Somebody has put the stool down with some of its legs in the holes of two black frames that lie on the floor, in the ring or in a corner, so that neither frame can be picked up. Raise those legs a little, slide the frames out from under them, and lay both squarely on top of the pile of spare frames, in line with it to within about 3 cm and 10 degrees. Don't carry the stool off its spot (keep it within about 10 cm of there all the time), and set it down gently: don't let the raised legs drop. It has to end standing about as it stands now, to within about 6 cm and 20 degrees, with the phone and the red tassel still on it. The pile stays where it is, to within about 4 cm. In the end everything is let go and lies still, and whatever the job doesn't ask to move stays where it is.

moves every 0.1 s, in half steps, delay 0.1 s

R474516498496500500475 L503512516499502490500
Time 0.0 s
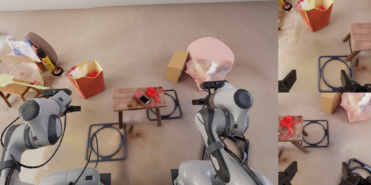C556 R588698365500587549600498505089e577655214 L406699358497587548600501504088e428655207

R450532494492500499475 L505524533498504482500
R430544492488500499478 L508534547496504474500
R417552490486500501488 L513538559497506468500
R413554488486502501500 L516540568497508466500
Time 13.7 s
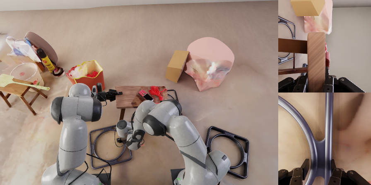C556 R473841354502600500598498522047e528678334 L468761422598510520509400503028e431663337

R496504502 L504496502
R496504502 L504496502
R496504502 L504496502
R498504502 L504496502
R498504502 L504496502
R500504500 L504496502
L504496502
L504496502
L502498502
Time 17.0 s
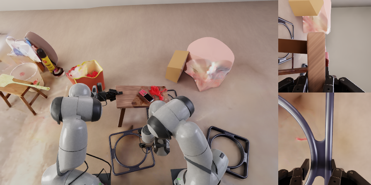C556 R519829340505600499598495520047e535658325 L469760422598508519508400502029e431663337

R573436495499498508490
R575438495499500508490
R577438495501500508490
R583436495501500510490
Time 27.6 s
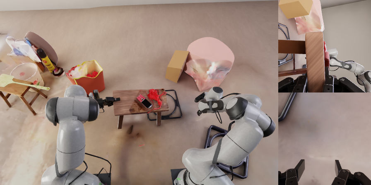C556 R637823411499600500583501555064e627674330 L465760409598502521505401484029e428660335

R441508553498528496500e450514548 L511504489
R452508544498524496500 L511504489
R450510546498524496500 L511504489
R447510549498524496500 L511504489
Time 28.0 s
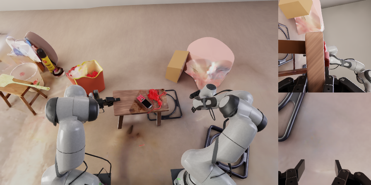C556 R627825419499600501588501547064e622676336 L465760409598502521505401484029e428659335

R443512555498526496500 L511504491
R454510544496522496500 L511504491
R451512548496524496500 L511504491
R449514552498526496500 L511504491
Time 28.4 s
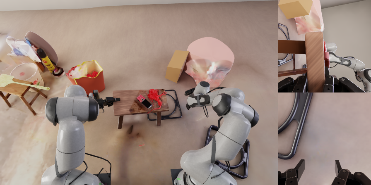C556 R618826426499600500592501539064e617679341 L465760409598502521505401484029e428659335

R443516557498528496500 L511504491
R455514548498524496500 L511504491
R451516550498524496500 L511504491
R451516552498526496500 L511504491
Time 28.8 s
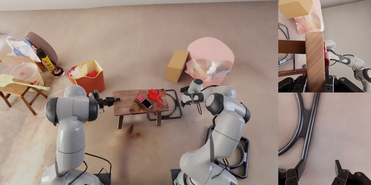C556 R609828433499600500596501529064e611684346 L465760409598502521505401484029e428659335

R449516554498526496500 L511504491
R455514550498524496500 L511504491
R462512545498520496500 L511504491
R471510537498518496500 L511504491
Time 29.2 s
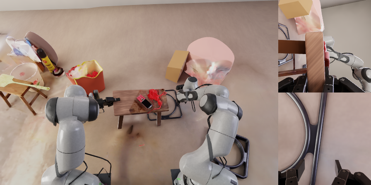C556 R600831440499600500598501520064e606689350 L465760409598502521505401484029e428659335

R479508530498516496500 L511504491
R486506525498516496500 L511504491
R488506521498514496500 L511504491
R490504519498512496500 L511504491
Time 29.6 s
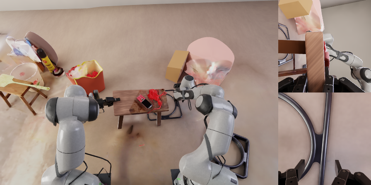C556 R595832444499600500599501515064e602693352 L465760409598502521505401484029e428659335

R490502517498512496500 L511504491
R491502515498512496500e471510511 L511504491
R491502515498512496500 L511504491
R495500512499510494500 L511504491
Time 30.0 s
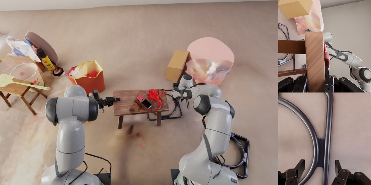C556 R593833447499600500599501512064e600695353 L465760409598502521505401484029e428659335

R499498508499508494500 L511504491
R504498504498506496500 L511504491
R506496501498506496500 L511504491
R508496501498506496500 L511504491
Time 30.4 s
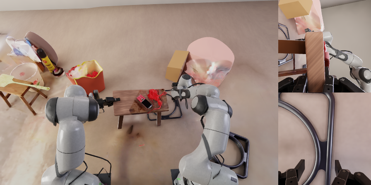C556 R592833448499600500599501511064e598696354 L465760409598502521505401484029e428659335

R504496500498506496500 L511504491
R500498500 L511504491
L511504491
L511504491
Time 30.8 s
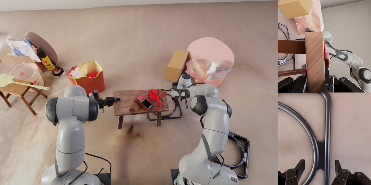C556 R593833448501600499600499509064e597696354 L465760409598502521505401484029e428659335

L511504491
R502498498 L511504491
R502498498 L511504491
L511504491
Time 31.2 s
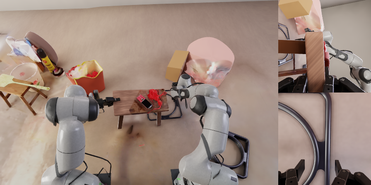C556 R593833448501600499600499508064e597696354 L465760409598502521505401484029e428659335

L511504491
L511504491
L511504491
L511504491
L511504491
L511504491
L511504491
L511504491
L511504491
L511504491
L511504491
L511504491
L511504491
R504516496 L511502485502504500490
R506530497 L512500481504504500490
R506532497 L512500481
R506540499 L512498477504502500490
R504542504 L512498477504502500490
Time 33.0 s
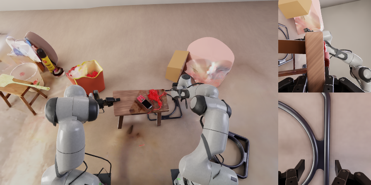C556 R593834447501600498600499508064e597696354 L465759408598502521506402482029e428659334

R503542508 L512496475504502500490
R505538514 L512496479
R505536516 L512496481504502500490
R504536518506498501500 L512496481
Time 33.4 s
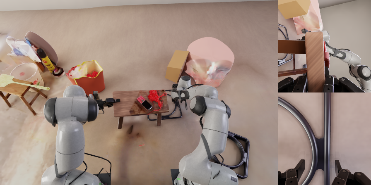C556 R593838446501600497600499507064e597699354 L465759406598501521506402480029e428658333

R504536518506498501500 L512496481
R504534520506496499500 L511496485
R504532520506496499500 L511498489
R502528520506496499500 L511498491
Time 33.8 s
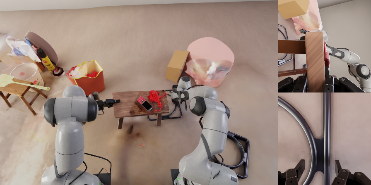C556 R593840445501600496600500507064e598701354 L465759405598501521506402479029e428657333

R502524520506496499500 L511498493
R502520520506496499500 L511498493
R502518520506496499500 L511498493
R502518520506496499500 L511498493
